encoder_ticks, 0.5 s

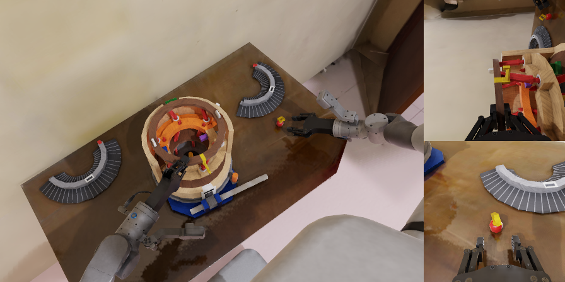R joints -1 69 -52 -56 73 -31 33, 367 -513 37, 80 34 -50, 39 -92 0, 42. L joints -45 39 84 -93 41 -12 20, 407 -105 239, 30 -95 0, 0 0 -100, 11. Camera 130 48 901, 37 -31 -88, -65 -76 0
2040,2837,1458,1409,2882,1691,2426,42,1530,2492,3009,995,2511,1911,2277,11

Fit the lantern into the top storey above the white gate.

2040,2837,1458,1409,2882,1691,2426,42,1527,2483,3013,1027,2518,1880,2295,0
